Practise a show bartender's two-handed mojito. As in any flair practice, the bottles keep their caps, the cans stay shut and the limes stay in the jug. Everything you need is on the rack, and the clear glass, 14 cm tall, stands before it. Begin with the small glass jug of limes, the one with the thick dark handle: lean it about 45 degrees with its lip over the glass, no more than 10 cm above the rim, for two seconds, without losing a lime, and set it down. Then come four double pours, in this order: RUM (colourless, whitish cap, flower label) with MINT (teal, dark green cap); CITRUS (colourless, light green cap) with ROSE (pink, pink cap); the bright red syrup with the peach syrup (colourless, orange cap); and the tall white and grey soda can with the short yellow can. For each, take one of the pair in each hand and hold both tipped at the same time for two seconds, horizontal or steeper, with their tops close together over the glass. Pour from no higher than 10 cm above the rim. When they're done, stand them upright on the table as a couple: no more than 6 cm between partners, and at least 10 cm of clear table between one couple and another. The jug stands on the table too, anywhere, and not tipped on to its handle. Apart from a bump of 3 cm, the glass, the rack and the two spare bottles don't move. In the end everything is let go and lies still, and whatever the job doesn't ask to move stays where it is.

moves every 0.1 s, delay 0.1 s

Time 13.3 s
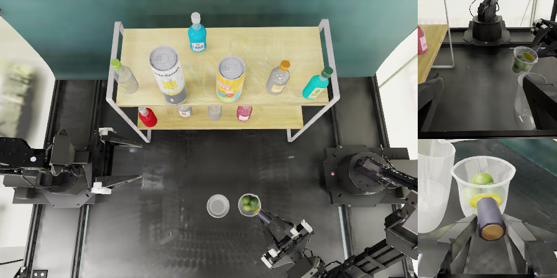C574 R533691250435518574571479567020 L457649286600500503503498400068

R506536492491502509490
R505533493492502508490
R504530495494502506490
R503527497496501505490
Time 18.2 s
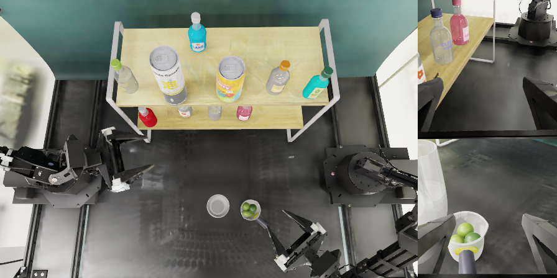C574 R541688250435520573575503565059 L460653294595501531532498405068

R506468524499502499500 L507500506500490500500
R506468524499502499500 L507500506500490500500
R505467525498502500500 L507500506501489500500
R503477517 L505498504501493499500
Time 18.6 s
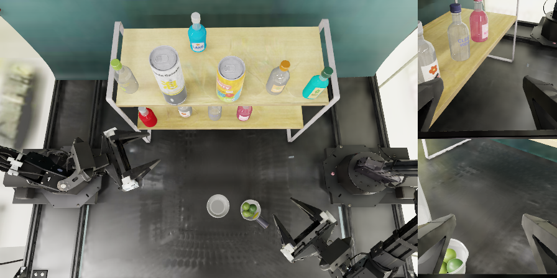C574 R544676258437523574577503564059 L462654297590503544544498410068

R503478518499501500500 L505498504501493499500
R504475521500501499500 L507499504500491499500
R504470525499502500500 L507499505500490499500
R502478518 L505499502500493500500
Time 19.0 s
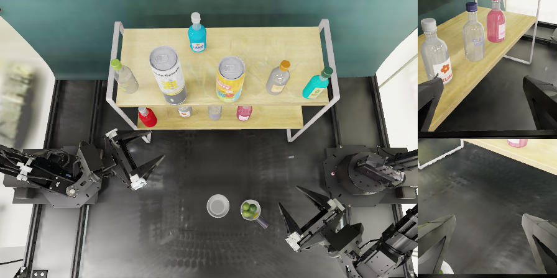C574 R545667265439525575578503563059 L463655299584503554554500416068

R503478518499502500500 L505499503500493499500
R503475521499501499500 L506499505500491499500
R504470526499502499500 L507500506500489499500
R502479518 L506498503500492499500
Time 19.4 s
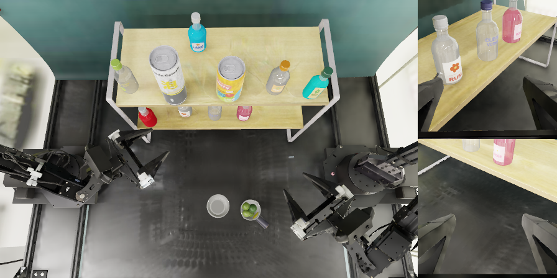C574 R547658272441527576579503561059 L464656302577504564564500423068

R502479517499502501500 L506498503500492499500
R503476520500502500500 L507499505500491499500
R503472524499502500500 L507500506500489499500
R503470525499503500500 L507500508499487499500
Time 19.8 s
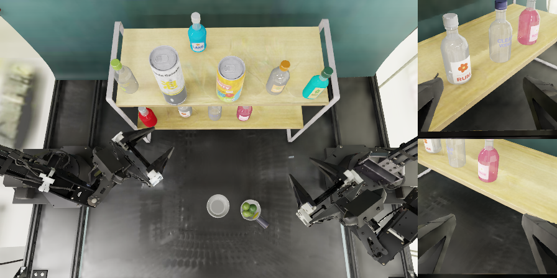C574 R549650280443529577581503559059 L466657304569504572573501431068

R502468524498503500500 L508500508499486499500
R501472518498503501500 L506500507500488499500
R501471518498503501500 L506499510500486499500
R502469519498503500500 L507500512499484499500
